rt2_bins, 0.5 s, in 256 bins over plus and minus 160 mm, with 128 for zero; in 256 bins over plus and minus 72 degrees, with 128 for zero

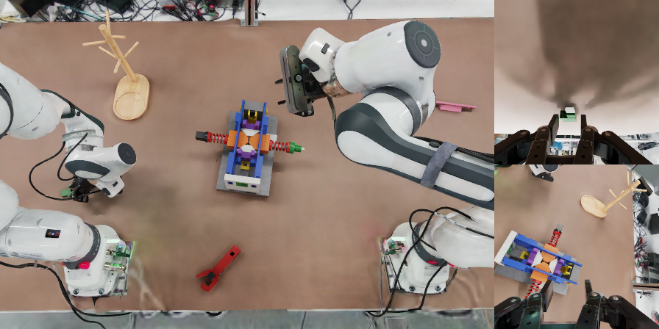R 326 -64 426, 34 46 -82, 88 16 45, 43. L 189 648 25, -15 77 -62, -98 -19 0, 30. Camera -86 22 1039, 34 0 -94, -1 -100 0

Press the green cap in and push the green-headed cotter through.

0 128 128 128 128 128 128 125 127 128 128 128 128 128 254
